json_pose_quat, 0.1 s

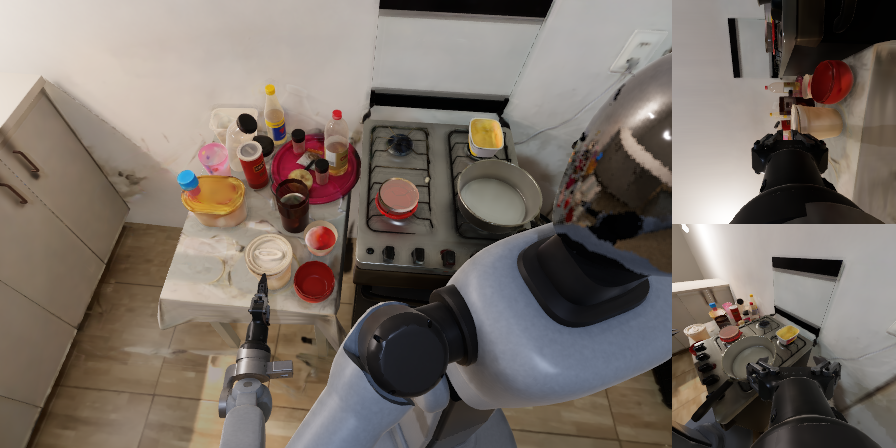R 303 -458 383, 75 31 -59, 39 -92 1, 102. L 347 369 171, 93 -35 -9, -8 5 -100, 18. Camera -106 342 1113, 49 -18 -85, -33 -94 0
{"right": {"position": [0.303, -0.458, 0.383], "rotation": [0.087, -0.873, -0.178, -0.446], "gripper": 0.102}, "left": {"position": [0.347, 0.369, 0.171], "rotation": [0.390, -0.415, 0.612, -0.549], "gripper": 0.018}}

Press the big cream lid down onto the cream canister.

{"left": {"rotation": [0.390, -0.414, 0.612, -0.550], "gripper": 0.019}}
